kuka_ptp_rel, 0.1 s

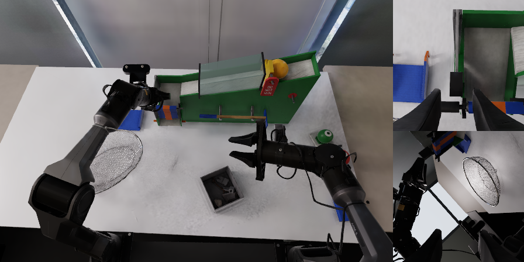R joints 9 73 -49 77 63 26, 259 -73 292, 26 89 -38, -67 -11 -73, 36. L joints -19 99 -87 11 49 -26, 453 204 235, 57 2 -82, 4 -100 0, 32. Camera 3 0 875, 46 5 -89, 6 -100 -2

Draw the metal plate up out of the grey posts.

R: GRIP(36.3)
L: PTP_REL {A1 0.13, A2 0.44, A3 0.13, A4 -0.01, A5 -0.67, A6 0.10}
L: GRIP(32.1)
